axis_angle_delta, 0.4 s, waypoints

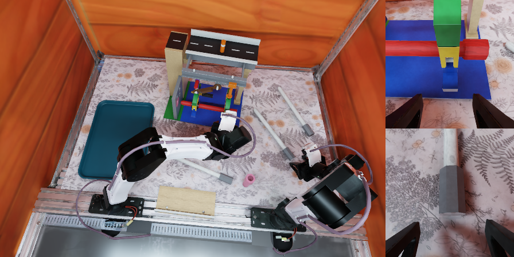R 229 -400 37, 58 36 -73, 53 -85 0, 63. L 335 -85 111, 85 -8 -52, -10 -100 -2, 49. Camera -135 19 940, 47 2 -88, 8 -100 2

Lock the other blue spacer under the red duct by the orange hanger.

right position: 1.3 0.3 -0.8; rotation: 0.62 -0.77 0.16 1.3; gripper: 6.4
left position: 0.0 -0.1 -0.1; rotation: -0.20 0.42 -0.89 0.5; gripper: 5.0
